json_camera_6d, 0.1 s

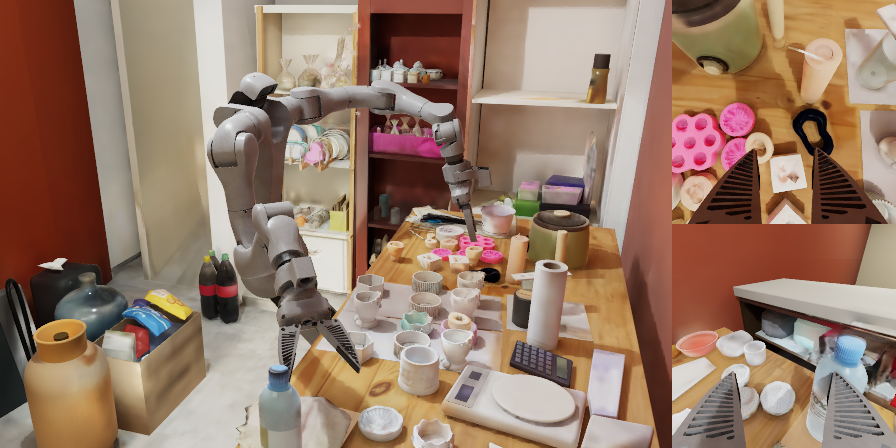R -23 265 1078, 28 70 -65, -95 11 -29, 119. L 437 29 1933, 28 92 27, -21 34 -92, 73. Base. Camera 821, 0 -94 -34
{"right": {"position": [-0.023, 0.265, 1.078], "rotation": [0.135, -0.702, -0.700, -0.951, 0.108, -0.291], "gripper": 0.119}, "left": {"position": [0.437, 0.029, 1.933], "rotation": [0.937, -0.204, -0.284, -0.206, 0.336, -0.919], "gripper": 0.073}, "base": [0.000, 0.000, 0.000]}

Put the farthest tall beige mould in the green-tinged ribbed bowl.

{"right": {"position": [-0.023, 0.265, 1.079], "rotation": [0.135, -0.701, -0.700, -0.951, 0.107, -0.291], "gripper": 0.119}, "left": {"position": [0.440, 0.040, 1.972], "rotation": [0.954, -0.188, -0.232, -0.158, 0.342, -0.926], "gripper": 0.075}, "base": [0.000, 0.000, 0.000]}
